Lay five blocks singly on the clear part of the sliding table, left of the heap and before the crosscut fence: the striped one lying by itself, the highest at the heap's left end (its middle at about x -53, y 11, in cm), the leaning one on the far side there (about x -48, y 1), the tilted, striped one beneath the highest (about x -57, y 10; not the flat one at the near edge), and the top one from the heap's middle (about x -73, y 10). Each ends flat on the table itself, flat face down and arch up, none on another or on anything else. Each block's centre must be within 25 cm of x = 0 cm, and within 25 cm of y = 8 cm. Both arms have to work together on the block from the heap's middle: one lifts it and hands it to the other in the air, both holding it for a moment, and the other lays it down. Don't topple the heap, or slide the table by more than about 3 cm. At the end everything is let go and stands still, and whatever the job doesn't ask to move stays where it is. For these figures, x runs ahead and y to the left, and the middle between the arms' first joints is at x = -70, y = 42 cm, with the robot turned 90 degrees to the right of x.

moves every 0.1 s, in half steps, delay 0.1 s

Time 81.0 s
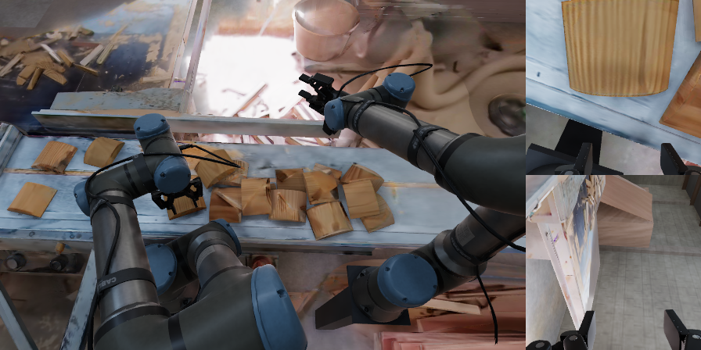C561 R530668426421504561492400495063 L445715338508598481593500536060

L496534497
L496532497
L496532497
L498532500
L498532500
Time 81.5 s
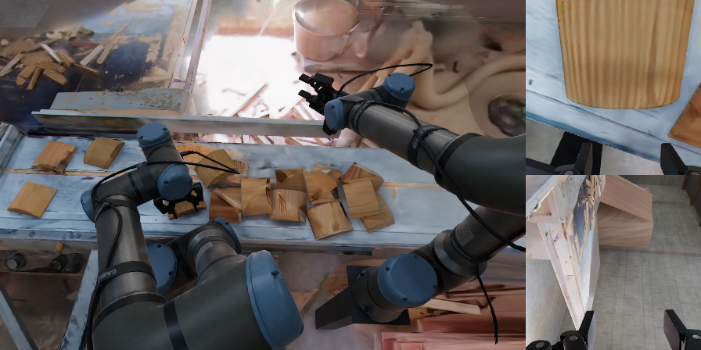C561 R530668426421504561492400495063 L444722338508598481593500536060

L498530500
L498530498
L500532500
L500534500
L500532500
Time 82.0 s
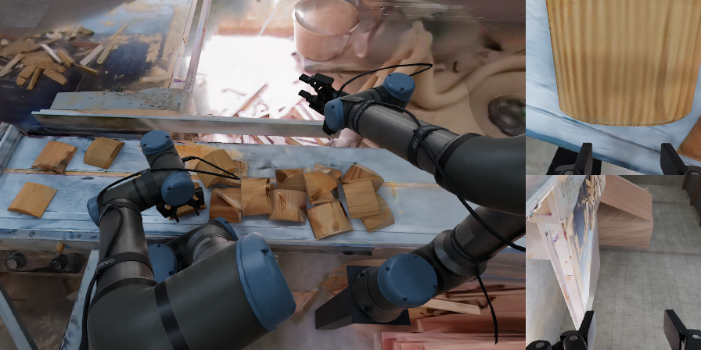C561 R530668426421504561492400495063 L444729338508598481593500536060

L497524508
L493518519
L494510527500492500500
L497504532502484500500
L501500533502476500500
